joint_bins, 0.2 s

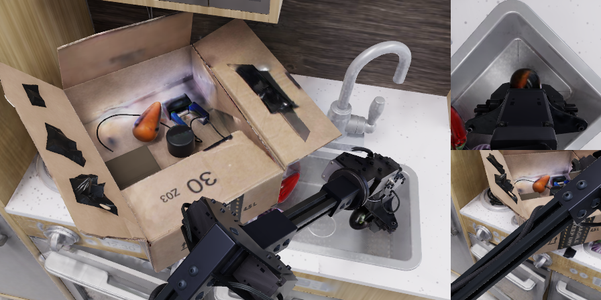R joints -34 58 -35 2 52 8, 423 -280 -4, 23 -13 -97, -67 -74 -6, 39. Camera 27 -161 624, 58 15 -80, 26 -97 0

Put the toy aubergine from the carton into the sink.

128 138 116 128 129 128 0
